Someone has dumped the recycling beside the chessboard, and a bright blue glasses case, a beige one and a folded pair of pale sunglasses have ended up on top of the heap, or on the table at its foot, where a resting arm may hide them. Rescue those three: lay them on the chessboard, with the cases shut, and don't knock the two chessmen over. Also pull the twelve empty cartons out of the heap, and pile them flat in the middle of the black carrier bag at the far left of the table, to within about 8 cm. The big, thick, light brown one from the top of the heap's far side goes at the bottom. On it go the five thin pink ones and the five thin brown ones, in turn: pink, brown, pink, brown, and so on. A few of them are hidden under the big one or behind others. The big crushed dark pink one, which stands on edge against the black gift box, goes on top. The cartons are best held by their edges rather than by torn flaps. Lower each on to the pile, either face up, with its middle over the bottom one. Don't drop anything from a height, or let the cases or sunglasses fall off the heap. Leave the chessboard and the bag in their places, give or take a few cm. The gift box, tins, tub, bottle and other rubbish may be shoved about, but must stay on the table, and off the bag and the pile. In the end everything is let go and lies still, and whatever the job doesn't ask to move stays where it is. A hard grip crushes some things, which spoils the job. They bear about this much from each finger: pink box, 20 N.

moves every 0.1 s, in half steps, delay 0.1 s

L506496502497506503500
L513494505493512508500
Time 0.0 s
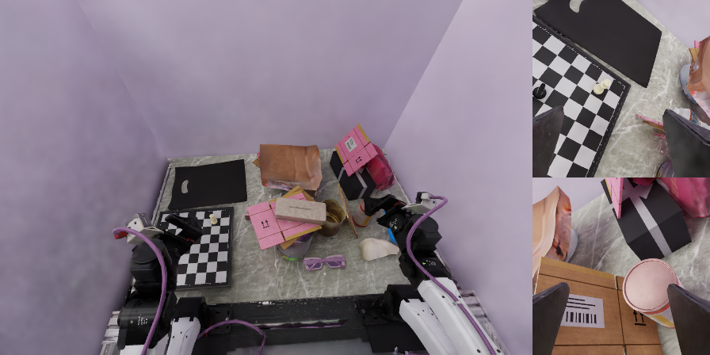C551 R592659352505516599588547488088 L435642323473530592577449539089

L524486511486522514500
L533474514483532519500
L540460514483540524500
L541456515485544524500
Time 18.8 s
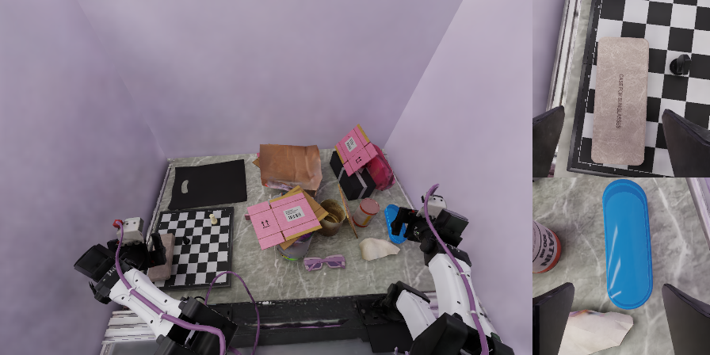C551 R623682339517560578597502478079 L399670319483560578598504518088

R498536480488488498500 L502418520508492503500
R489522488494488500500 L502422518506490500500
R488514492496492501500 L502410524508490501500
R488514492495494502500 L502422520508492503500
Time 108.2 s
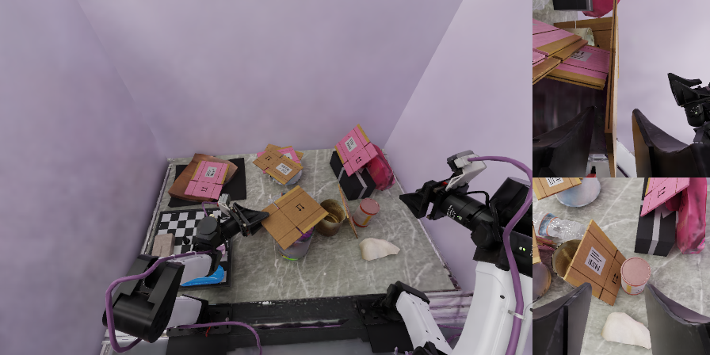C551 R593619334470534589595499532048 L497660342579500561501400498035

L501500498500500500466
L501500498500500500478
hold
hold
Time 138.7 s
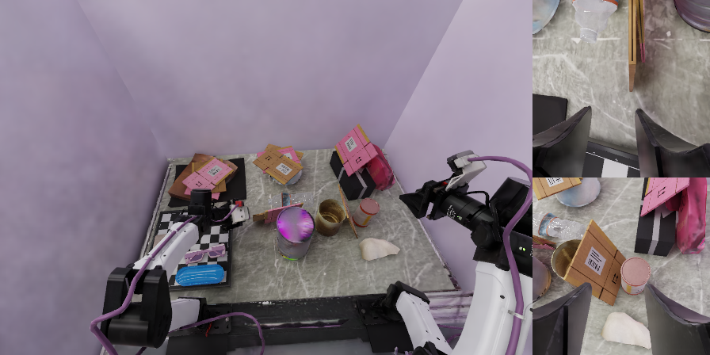C551 R593619334470534589595499532048 L476678352578550539521538410040

L535504485489510490500
L534500487491510490500
L528496487493510491500
L524496487494508492500
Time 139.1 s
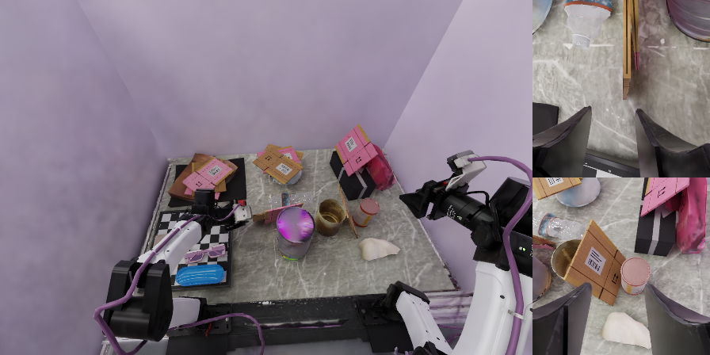C551 R593619334470534589595499532048 L479680352579550536521534408040

L519492488496508492500
L517492487496508494500
L516494484496508494500
L516496484496508494500
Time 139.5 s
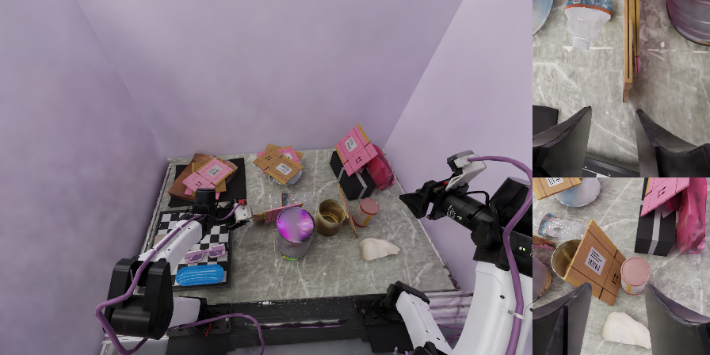C551 R593619334470534589595499532048 L479679352580548536521534408040

L514498484495506496500
L511500487495506496500
L506502489494502498500
L500502494
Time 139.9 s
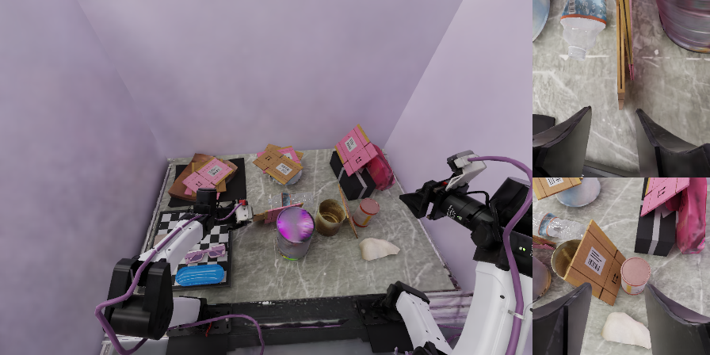C551 R593619334470534589595499532048 L481678350582547533519533407040

L499502497
hold
hold
hold
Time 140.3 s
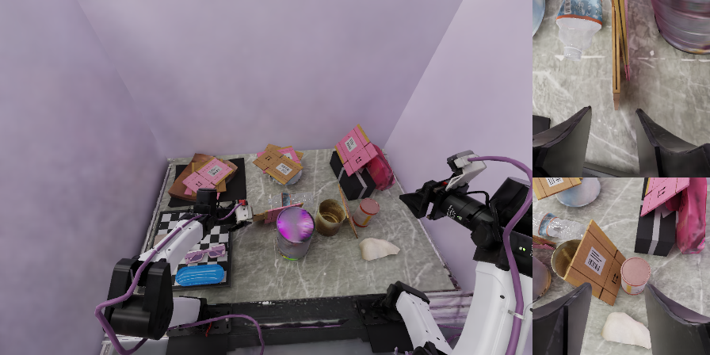C551 R593619334470534589595499532048 L481679350582547532519531407040

hold
L511508504502500501494
L525514509501500503494
L523514508
L521520514
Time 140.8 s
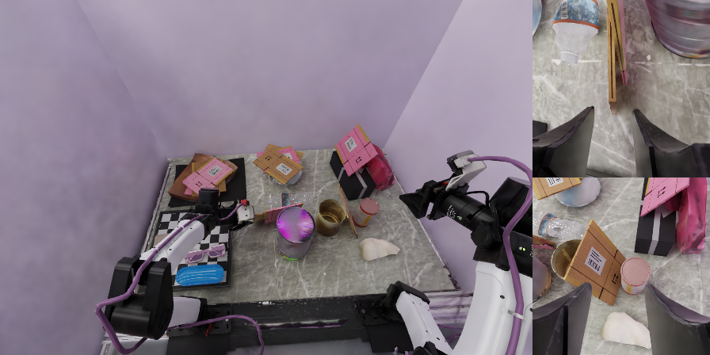C551 R593619334470534589595499532048 L485679349583547529516529406035

L514518520505494504500
L514520520505494504500
L509520516505494504500
L505518515505492504500
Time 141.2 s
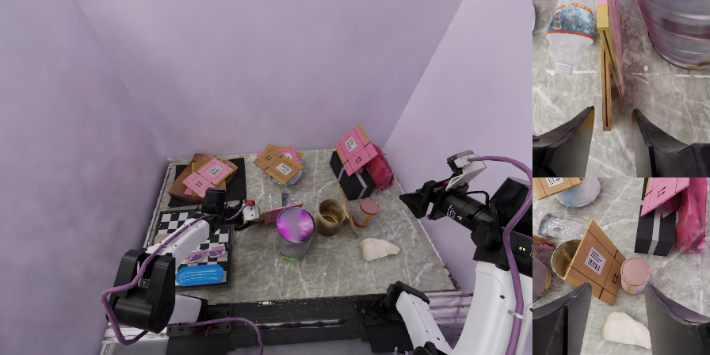C551 R593619334470534589595499532048 L488681350584547529516529406035

L503518516505492504500
L506522513503492503500
L507528511501494504500
L507528511502494505500
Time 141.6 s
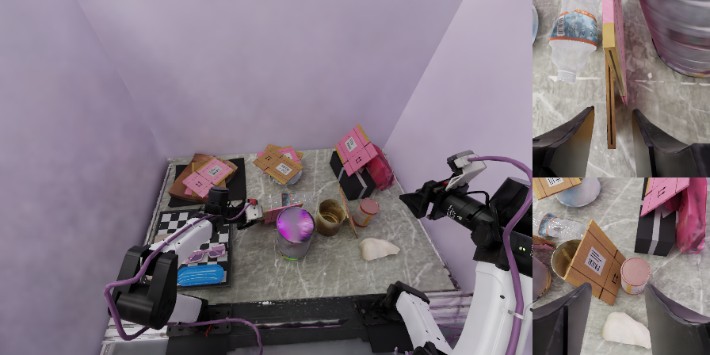C551 R593619334470534589595499532048 L491681352584546530517530406035

L501524509502494505500
L495520507502494505500
L492516506502492505500
L490516505502494505500
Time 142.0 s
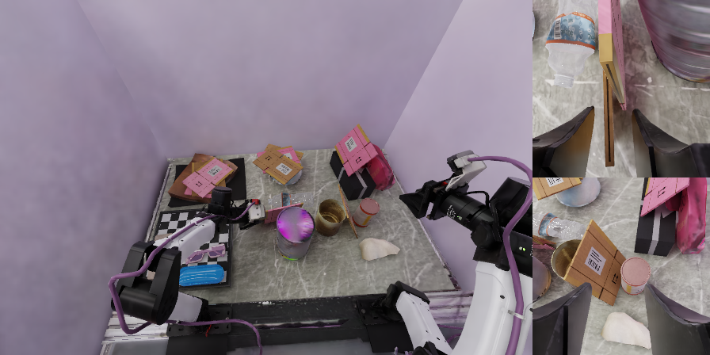C551 R593619334470534589595499532048 L492682352584546529517530406035

L490516505502494505500
L492516504502494505500
L492516504503494503500
L494516500
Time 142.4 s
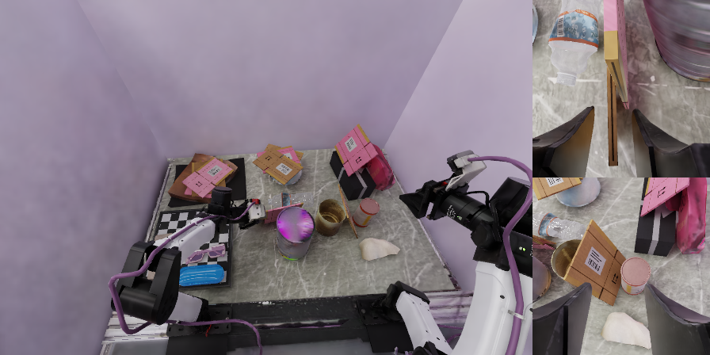C551 R593619334470534589595499532048 L491683353582547532518531407035

L496510499
hold
hold
hold
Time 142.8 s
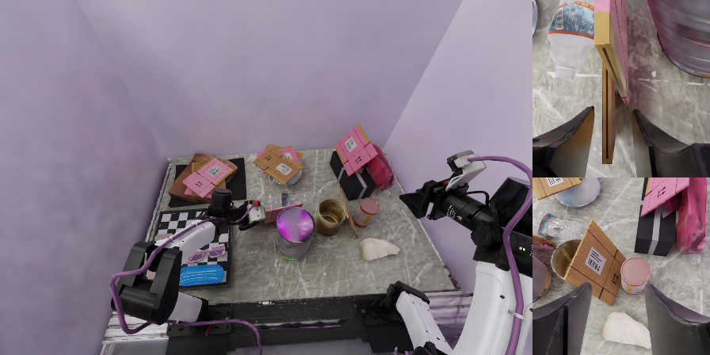C551 R593619334470534589595499532048 L491684353582547533519532407035

hold
L501502498498502499466
L501502498498502499466
L501500498498502499477
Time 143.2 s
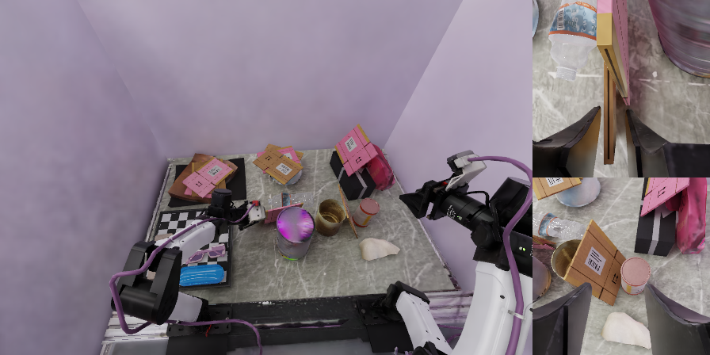C551 R593619334470534589595499532048 L491684353582547533519533407005

L499502496
L499502496
L499502496
L502502494
L502502494
L502502494
L502500494
L502500494
L502500494
L501502496
L501500496
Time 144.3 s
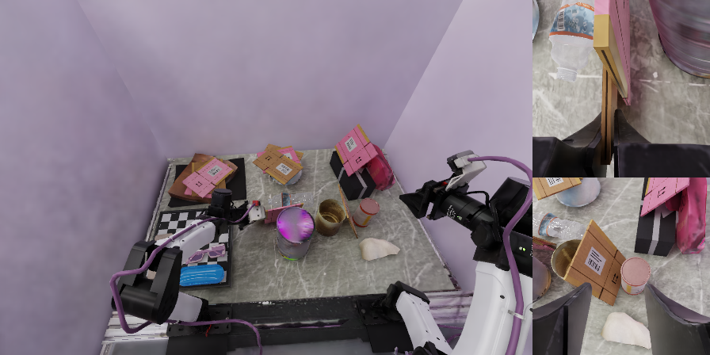C551 R593619334470534589595499532048 L491684353582547533519532407005

hold
hold
L500488500
L500474500
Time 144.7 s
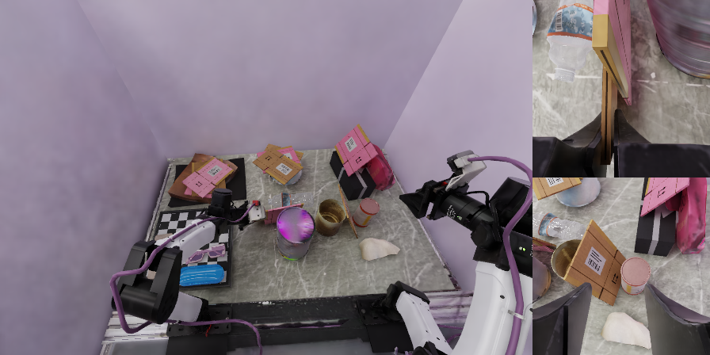C551 R593619334470534589595499532048 L491684353582547532518531407005

L500452500
L499432502
L499404504506498500496
L499380508513498500496
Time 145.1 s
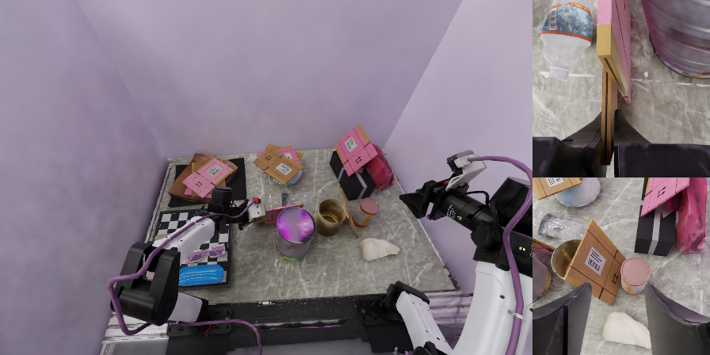C551 R593619334470534589595499532048 L491681351582551528518524405005

L502364513516498497496
L500364513516498497496
L497372509515498499496
L494376506515498501496
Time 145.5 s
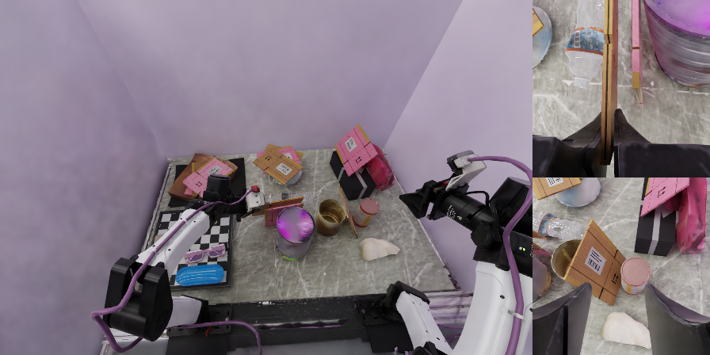C551 R593619334470534589595499532048 L491664352582550529518526405005

L465398509526494505496
L437420511537490509496
L412452514548488515496
L399474522555486519496
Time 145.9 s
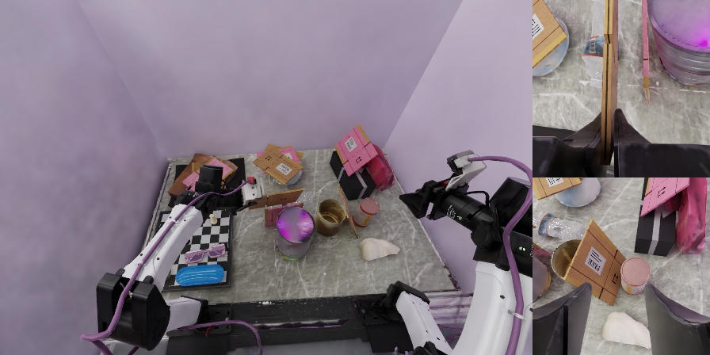C551 R593619334470534589595499532048 L485653352580549535519534408005

L423492519546490519496
L423502526547488523496
L419498537554486528496
L432490537549488524496
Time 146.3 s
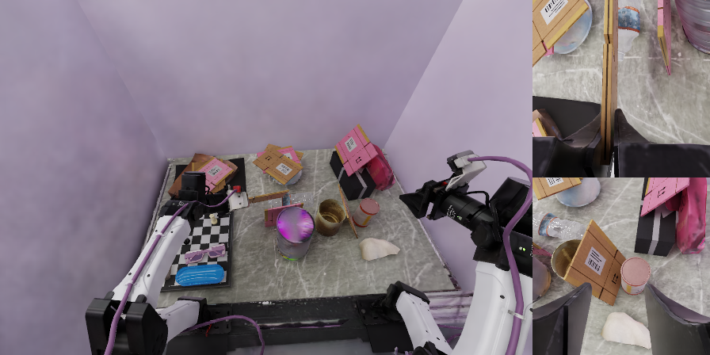C551 R593619334470534589595499532048 L474656352575550544519546414005

L424484547556484528496
L419480554561484532496
L405488564565480538496
L396488571566478540496
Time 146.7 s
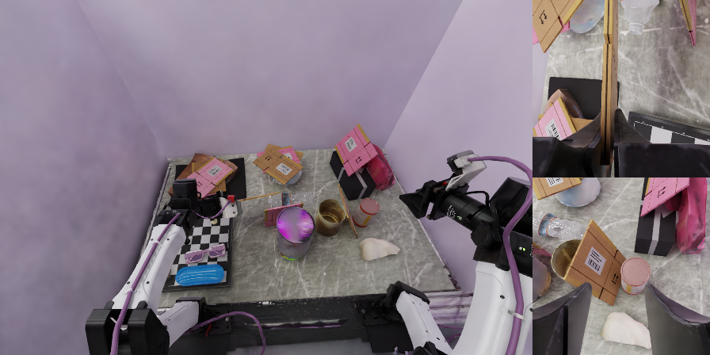C551 R593619334470534589595499532048 L464660354568550554518561422005

L398480585567478545496
L400476590564478546496
L421472578554480538496
L421476580551480537496
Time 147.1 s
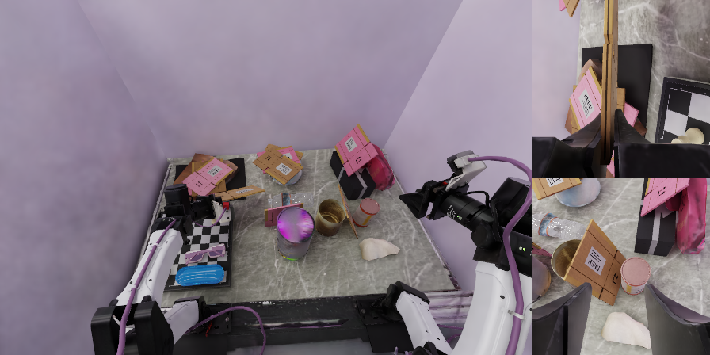C551 R593619334470534589595499532048 L453662362556547568511577437005

L417476583550478539496
L421474578547480536496
L416476583546478538496
L413472584545476539496
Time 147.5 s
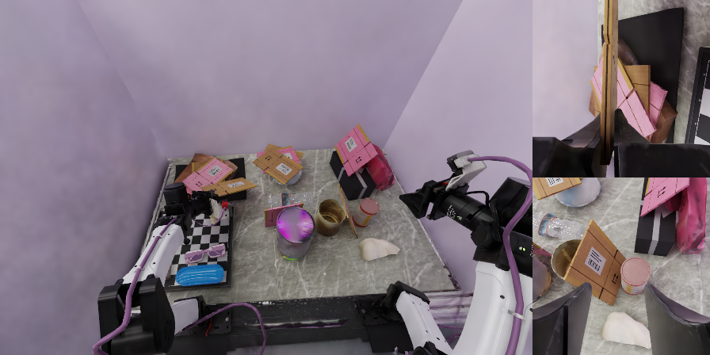C551 R593619334470534589595499532048 L446665371548546575504584446005

L415468584545476539496
L410466587545476539496
L407456590547474542496
L403446593549474543496
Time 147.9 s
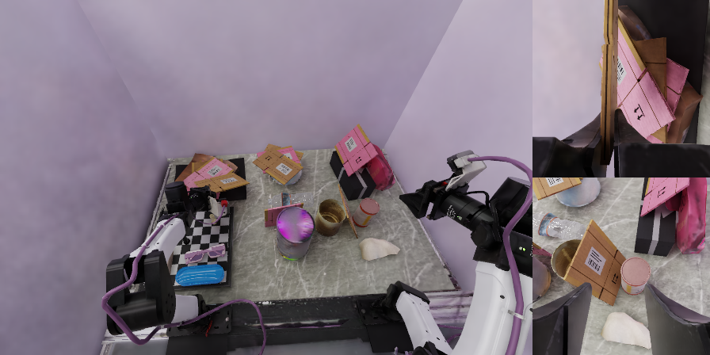C551 R593619334470534589595499532048 L438671379538546580495587452005

L402440597550474543496
L401432599550474543496
L409436584545474539496
L422450566539476533496
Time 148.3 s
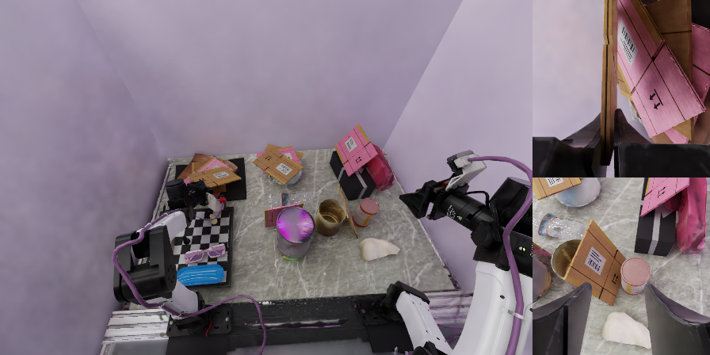C551 R593619334470534589595499532048 L429674391528543586485590460005

L434460549535478527496
L445460536531480521496
L452468528528482516496
L455474520525482513496
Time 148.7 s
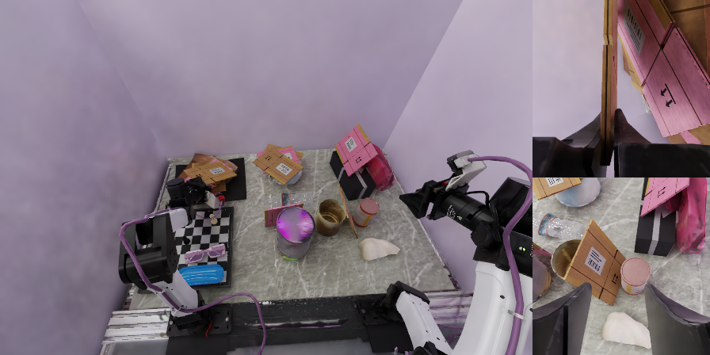C551 R593619334470534589595499532048 L426676395524539589480592466005

L456478516521482512496
L460482511519484511496
L461480507518484510496
L463484504516484510496
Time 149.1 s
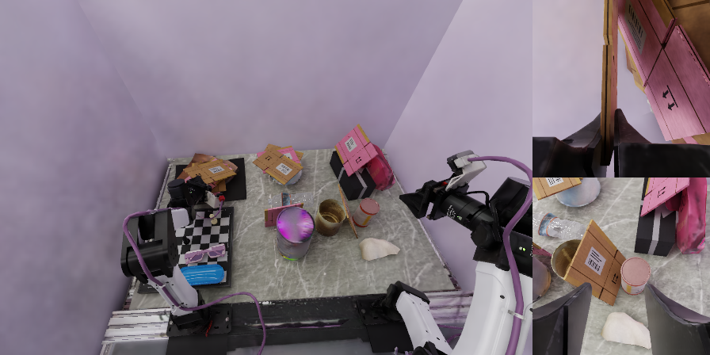C551 R593619334470534589595499532048 L425677397523536590478592469005

L463488502514484509496
L466494501514484509496
L466498499512484508496
L467496497513484507496
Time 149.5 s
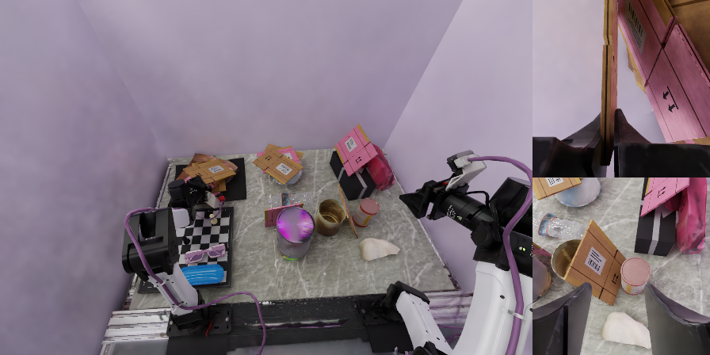C551 R593619334470534589595499532048 L425678398523534591477593471005

L468492495511484506496
L468492495509484505496
L468490495509484505496
L466490494509484505496
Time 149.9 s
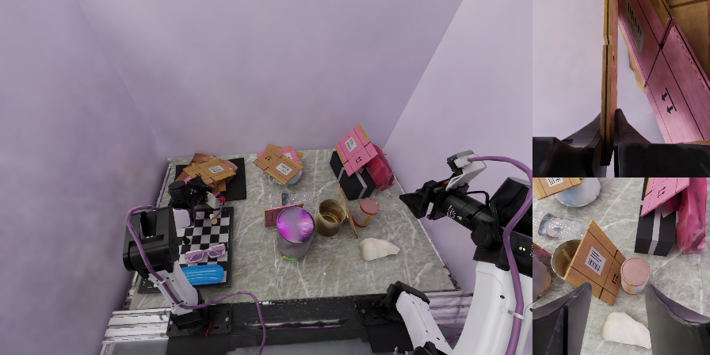C551 R593619334470534589595499532048 L425678398523534591477593472005

L466490494509484505496
L469490498507484505496
L473488499507486505496
L480488502505490504496
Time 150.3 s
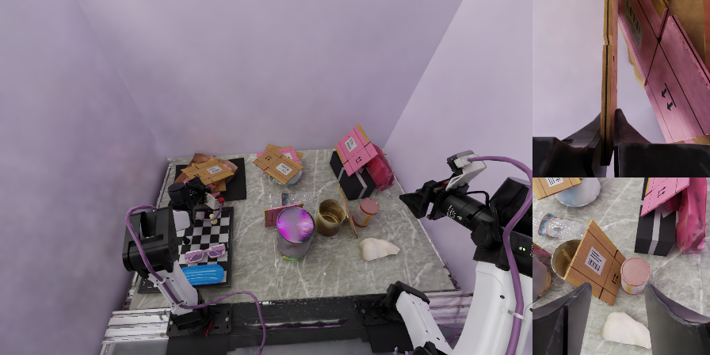C551 R593619334470534589595499532048 L422678397518532593477593472005

L490490503504494501496
L499490504
L505490504
L508490503
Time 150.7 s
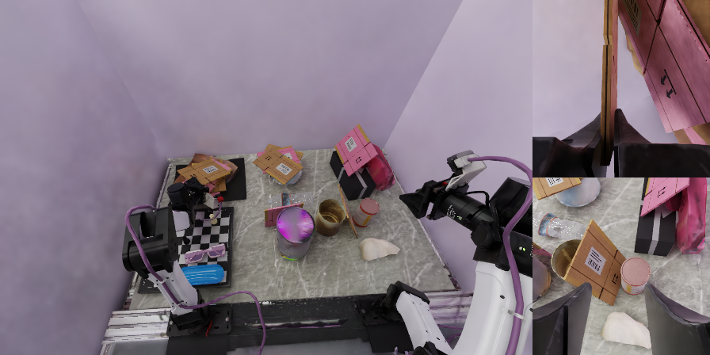C551 R593619334470534589595499532048 L420678397514532594477593471005

L509490503
L508490503
L507492505
L505492504
L505492504
L505492504
L505492504
L503492503502502501536
L503492503502502501536
L501492503502502501531
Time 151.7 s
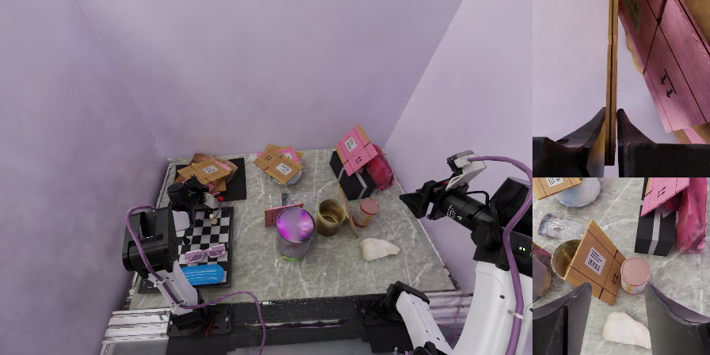C551 R593619334470534589595499532048 L420678397514532594477593471037

L503492503
L501492503
L503492503
L501492503
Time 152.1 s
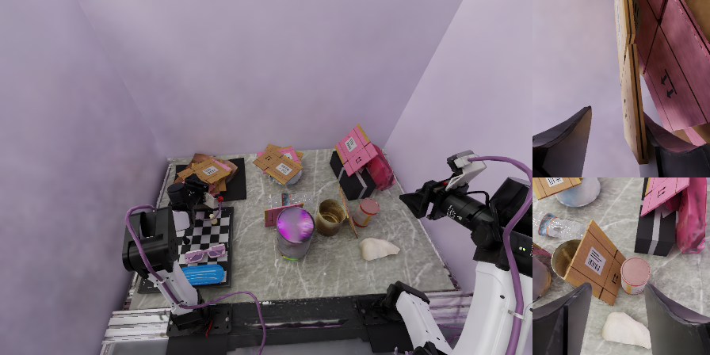C551 R593619334470534589595499532048 L420678397514532594477593471040

L501500504495500496500
L500508506487496493500
L499522508475492487500
L501538504462488480500
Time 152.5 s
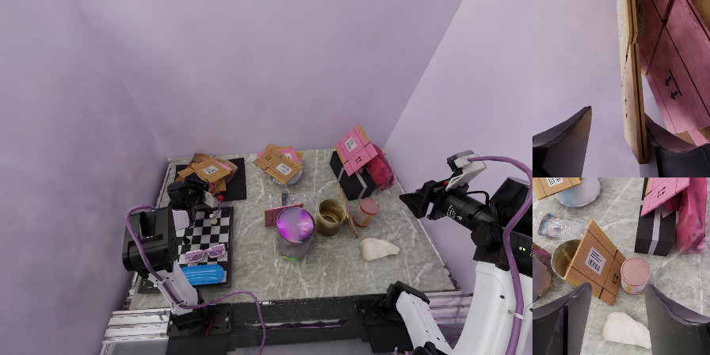C551 R593619334470534589595499532048 L420677398515533593479593470040

L499544491456486480500
L496548475454484480500
L490534444461486484500
L486512421472488490500
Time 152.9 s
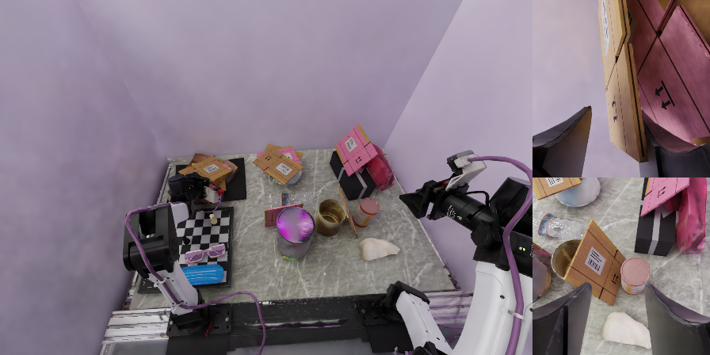C551 R593619334470534589595499532048 L420682398515547587488588454040

L485472410483492494500
L487458404487494495500
L506468405485498488500
L533484408484504479500
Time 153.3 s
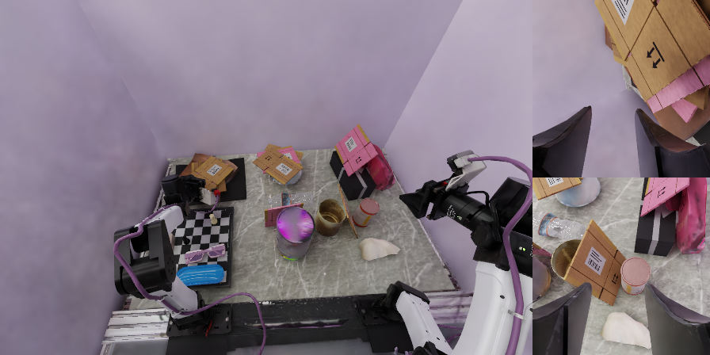C551 R593619334470534589595499532048 L418670389513546588490589455040

L550508412480508474500
L561526411476510466500
L569532412476512460500
L572538415476514460500
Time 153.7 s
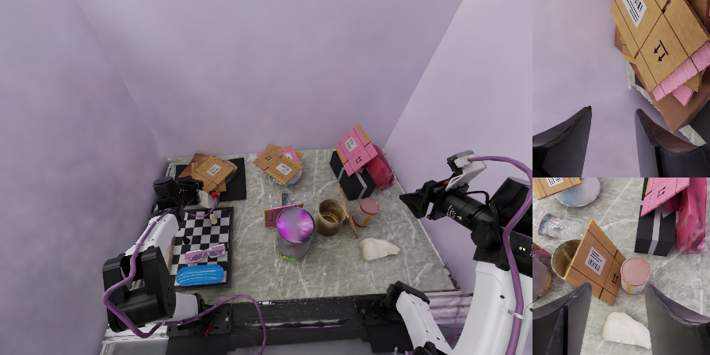C551 R593619334470534589595499532048 L425664379522546586497589454040

L578538413475516457500
L579536414476516455500
L572538422474514459500
L579538420471516456500
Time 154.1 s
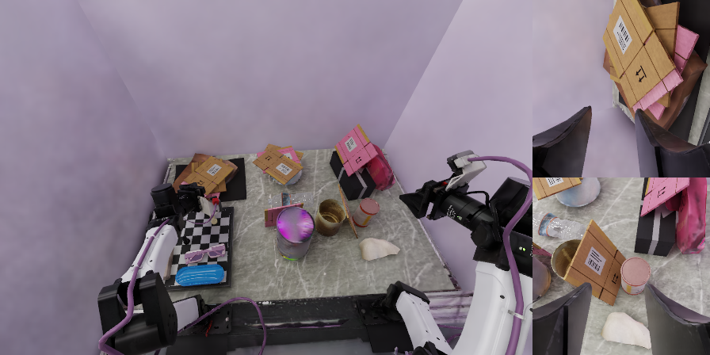C551 R593619334470534589595499532048 L434662369535544583509586450040

L584540419470518453500
L570544427470516460500
L575546425467518456500
L581546427464520453500
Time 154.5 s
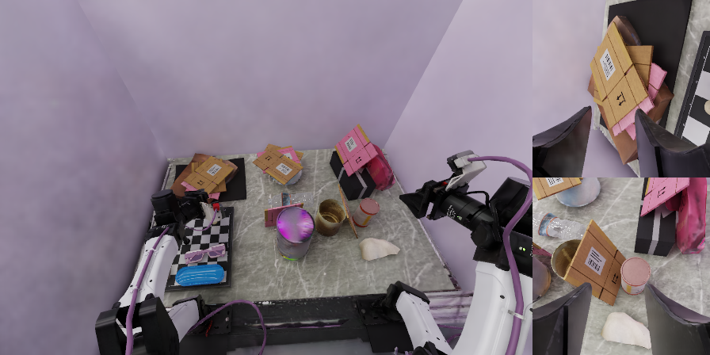C551 R593619334470534589595499532048 L442661362547541578519582445040

L591552424460524450500
L597554424457526449500
L599554431455528448500
L599554437452528449500
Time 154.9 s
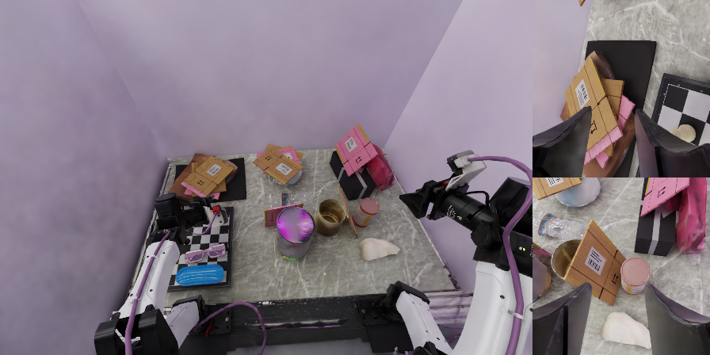C551 R593619334470534589595499532048 L454663356564538567527570435040

L600558444450528450500
L600562451446528453500
L599566459446526455500
L599562465449526459500
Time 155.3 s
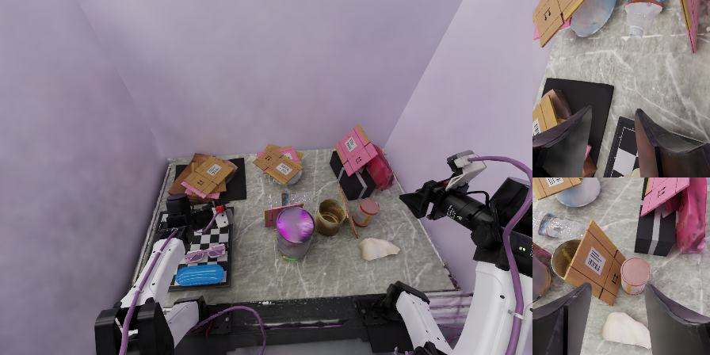C551 R593619334470534589595499532048 L468667351579534551530551419040

L572548470460518469500
L564542476464516475500
L557536478468514478500
L557540478467516480500
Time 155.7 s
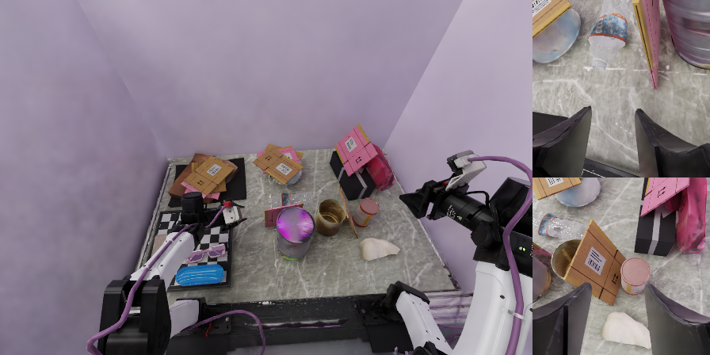C551 R593619334470534589595499532048 L479671350587529539528536411040

L552540478468514482500
L542534479474512484500
L534528482479510488500
L528526480480508491500
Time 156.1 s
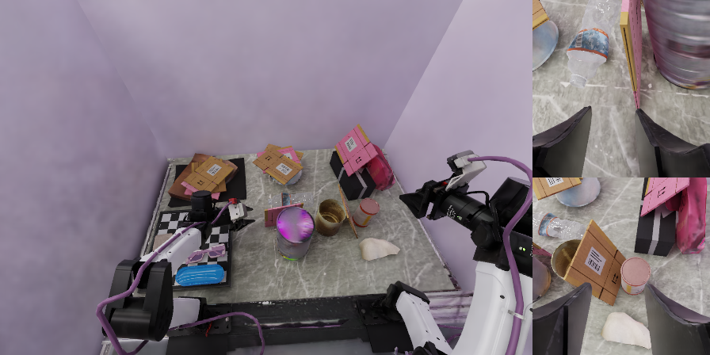C551 R593619334470534589595499532048 L485673350591526531525526407040

L526528480479508493500
L524528481481508493500
L522528480481508493500
L521528482481508493500
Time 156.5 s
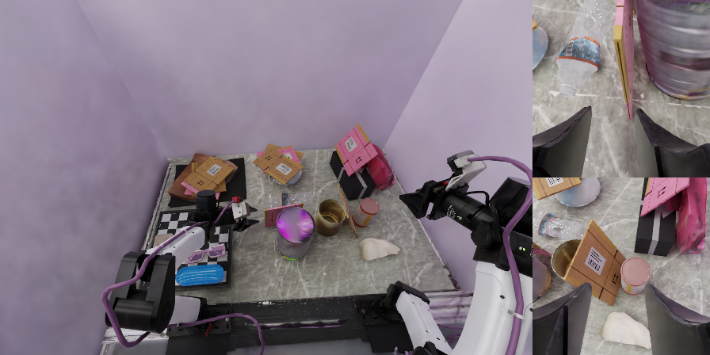C551 R593619334470534589595499532048 L489675349593525528523521405040

L517524483483506494500
L512522483487504495500
L508520484488504498500
L506520483488504498500
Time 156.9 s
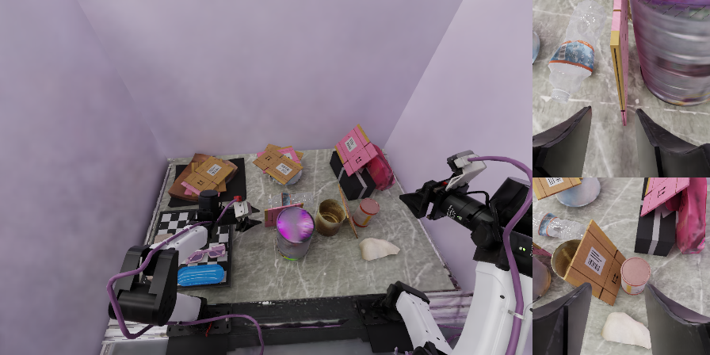C551 R593619334470534589595499532048 L490675349594523526522519404040

L504524482487504500500
L504524482487504500500
L502522484489502500500
L501518485492502499500
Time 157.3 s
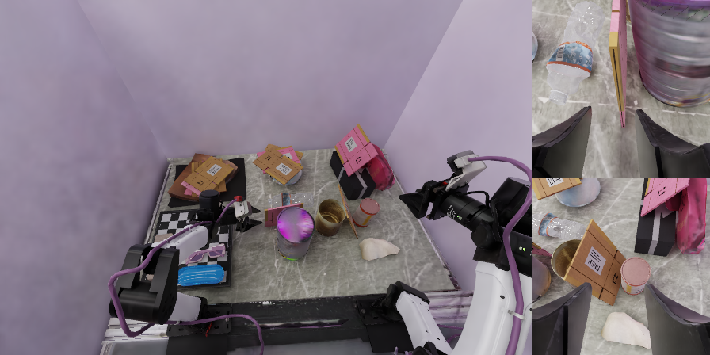C551 R593619334470534589595499532048 L491676349594524525521517404040

L500514487492500499500
L500512489494500500500
L499506496
hold
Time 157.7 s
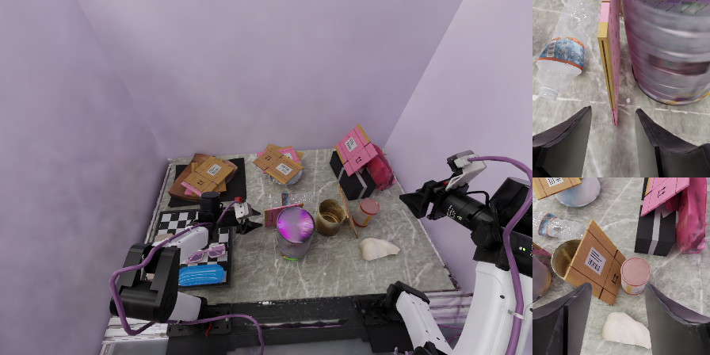C551 R593619334470534589595499532048 L491678347594524524521514403040

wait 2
L515502505499502502493
L530504511497504503493
L529502513499504504494
L528496523
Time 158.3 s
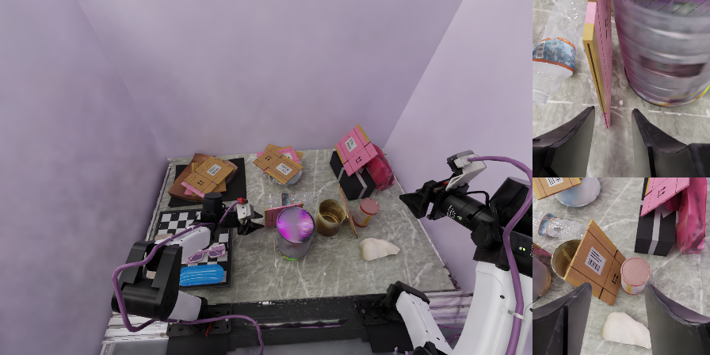C551 R593619334470534589595499532048 L495680344595525518516509402033

L523484536508496503500
L524482540510496501500
L519480541512494502500
L515480541513494500500
